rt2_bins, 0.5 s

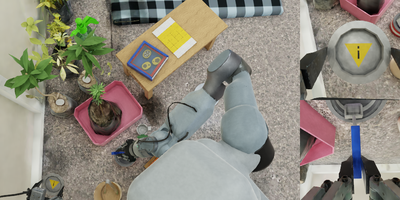R 263 62 139, 37 52 -77, -82 58 -1, 12. L 316 315 272, 37 -53 -77, -82 -57 -1, 85. Camera 96 18 1436, 19 -16 -97, -65 -76 0

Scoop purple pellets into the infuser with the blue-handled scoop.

0 127 130 118 125 132 127 255 128 128 128 128 128 128 66
